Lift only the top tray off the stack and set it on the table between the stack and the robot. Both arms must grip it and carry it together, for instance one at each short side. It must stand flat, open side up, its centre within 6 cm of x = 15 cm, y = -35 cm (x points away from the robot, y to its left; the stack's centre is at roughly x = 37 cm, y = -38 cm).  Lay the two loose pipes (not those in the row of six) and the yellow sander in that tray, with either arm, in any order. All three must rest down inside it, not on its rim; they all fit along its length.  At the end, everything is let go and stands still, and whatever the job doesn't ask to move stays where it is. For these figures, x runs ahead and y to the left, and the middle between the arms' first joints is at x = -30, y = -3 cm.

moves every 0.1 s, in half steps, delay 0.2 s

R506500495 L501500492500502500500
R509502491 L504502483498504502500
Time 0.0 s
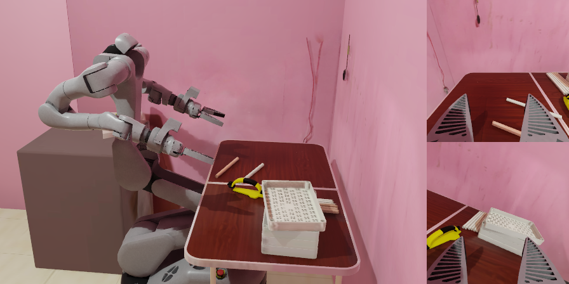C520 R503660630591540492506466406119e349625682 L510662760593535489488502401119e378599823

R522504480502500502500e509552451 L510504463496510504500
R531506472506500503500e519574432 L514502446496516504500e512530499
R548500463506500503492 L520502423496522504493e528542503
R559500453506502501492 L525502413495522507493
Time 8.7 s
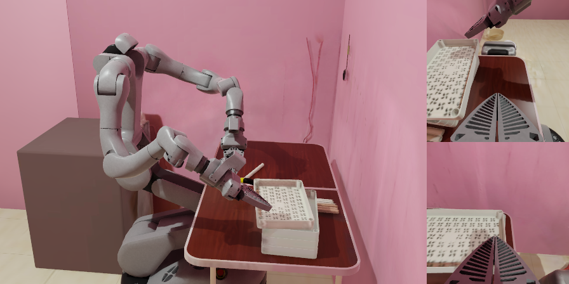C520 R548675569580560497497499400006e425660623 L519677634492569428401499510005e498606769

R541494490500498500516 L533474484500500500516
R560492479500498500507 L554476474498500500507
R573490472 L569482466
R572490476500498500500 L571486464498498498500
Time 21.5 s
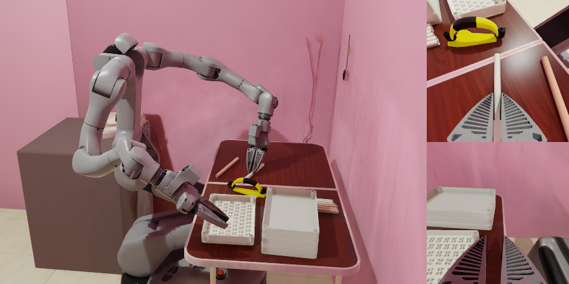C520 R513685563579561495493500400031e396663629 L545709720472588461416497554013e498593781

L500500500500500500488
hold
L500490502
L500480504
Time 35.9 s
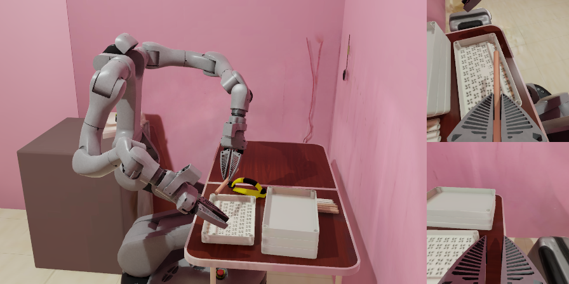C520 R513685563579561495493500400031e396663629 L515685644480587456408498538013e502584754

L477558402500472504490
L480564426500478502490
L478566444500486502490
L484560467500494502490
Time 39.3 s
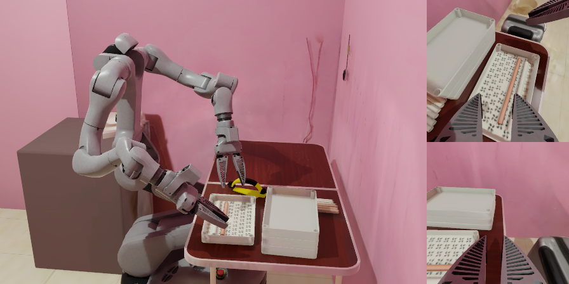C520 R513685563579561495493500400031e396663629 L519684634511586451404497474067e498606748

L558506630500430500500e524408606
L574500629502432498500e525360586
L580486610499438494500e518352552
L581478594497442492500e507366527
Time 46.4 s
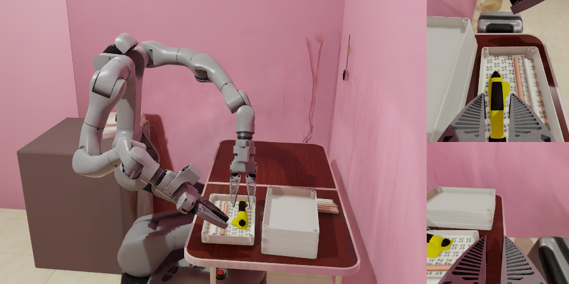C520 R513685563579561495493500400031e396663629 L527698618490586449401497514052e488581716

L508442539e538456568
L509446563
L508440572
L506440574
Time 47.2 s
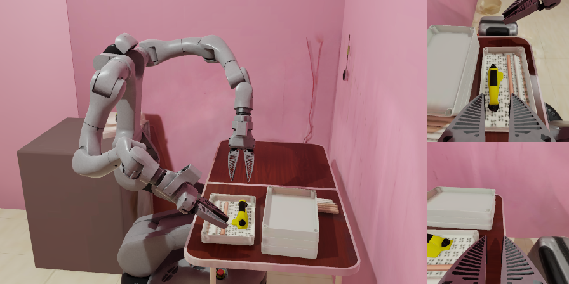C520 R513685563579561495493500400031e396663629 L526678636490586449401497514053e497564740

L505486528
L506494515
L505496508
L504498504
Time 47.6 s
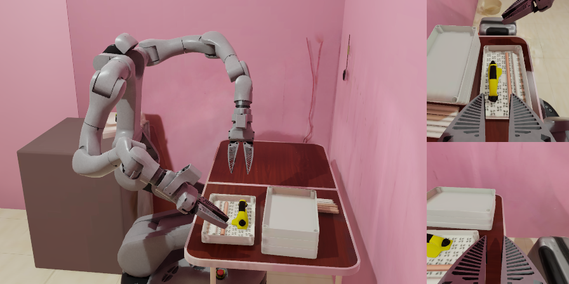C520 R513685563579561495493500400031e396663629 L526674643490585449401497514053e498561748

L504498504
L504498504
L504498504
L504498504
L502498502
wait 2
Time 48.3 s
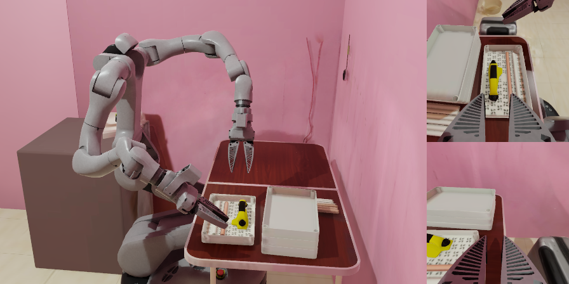C520 R513685563579561495493500400031e396663629 L526674643490586449401497514053e498561748

hold
hold
hold
hold
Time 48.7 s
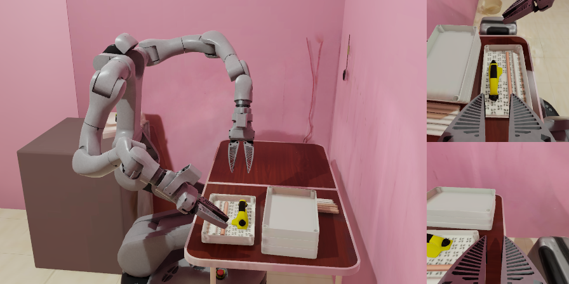C520 R513685563579561495493500400031e396663629 L526674643490586449401497514053e498561748

hold
hold
hold
hold
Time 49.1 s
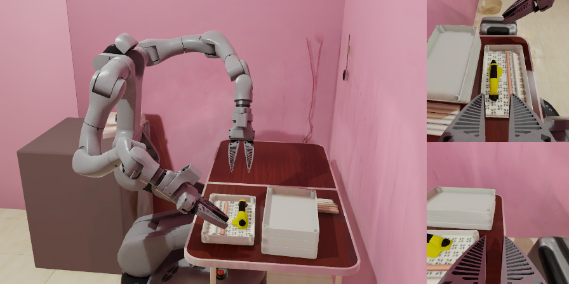C520 R513685563579561495493500400031e396663629 L526674643491586449401497514053e498561748

hold
hold
hold
hold
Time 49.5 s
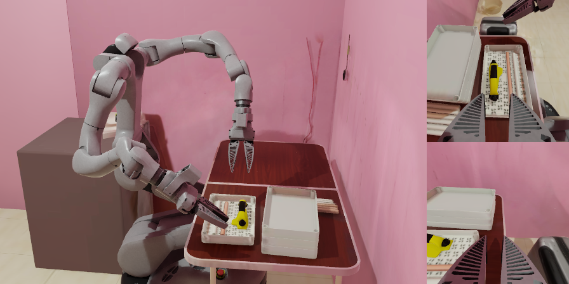C520 R513685563579561495493500400031e396663629 L526674643491586449401497514053e498561748

done
